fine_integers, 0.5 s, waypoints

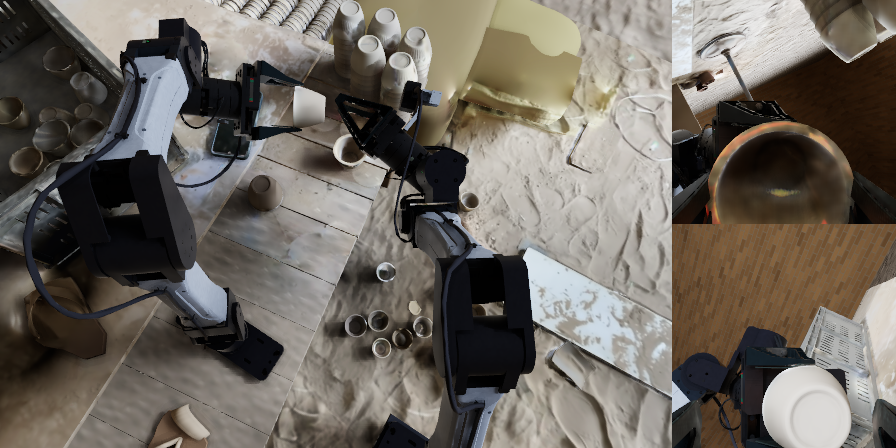R 387 206 220, 8 97 25, 39 20 -90, 86. L 351 283 205, 59 -72 -37, 79 42 45, 68. Camera 48 13 785, 28 17 -94, 53 -85 0
38747,20572,22014,-13195,-1919,-3926,8563,35139,28271,20486,12499,15011,-2526,6787

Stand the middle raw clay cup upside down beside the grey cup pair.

38712,20729,22028,-13167,-1947,-3910,8586,34811,27868,21349,11970,14739,-2816,6416
